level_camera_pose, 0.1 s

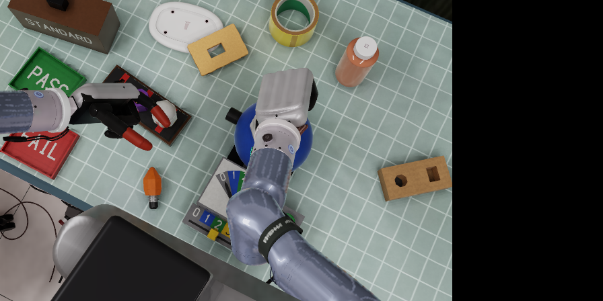R 89 870 255, -1 100 -1, 6 1 100, 46, tips -13 62 148, -28 121 146, -27 76 81, -46 83 80, -63 89 75. L -109 813 215, 92 1 -39, 26 71 65, 65, tips 14 51 146, 28 131 144, 26 80 79, 43 81 74, 61 89 69. Camera 1109, 0 98 22, 100 0 0
R522718314499600499506501600046t500500500i500500500m500500500r500500500l500500500 L473703304592501461526571565065t500500500i500500500m500500500r500500500l500500500

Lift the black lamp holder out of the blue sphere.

R522722313499600499505501600052 L473703304592501461526572565069
